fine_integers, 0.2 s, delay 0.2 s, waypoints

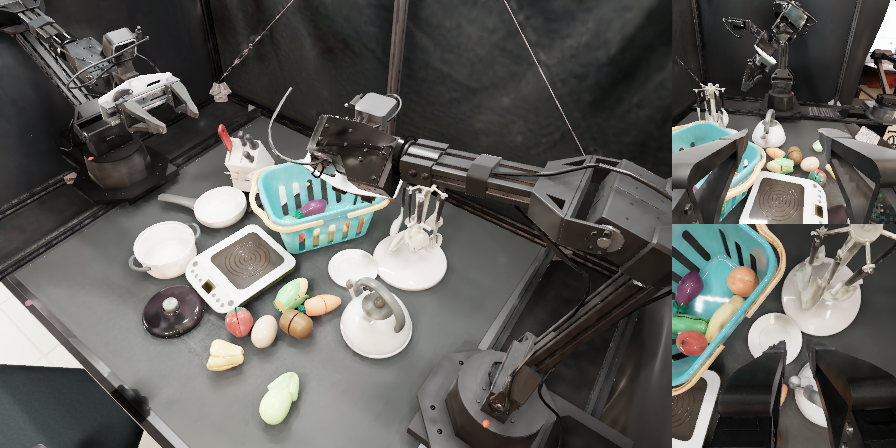R 106 -154 232, 56 9 -82, 15 -99 0, 22. L 3 170 295, 0 -100 -3, -100 0 9, 70. Camera -362 -452 730, 55 43 -72, 61 -79 0
10575,-15383,23232,-29462,-2231,-9168,2159,308,16973,29538,12665,-11632,11300,7028

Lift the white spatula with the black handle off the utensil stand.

11916,-14808,22768,-30507,1273,-12041,2086,309,16972,29556,12659,-11627,11303,7028
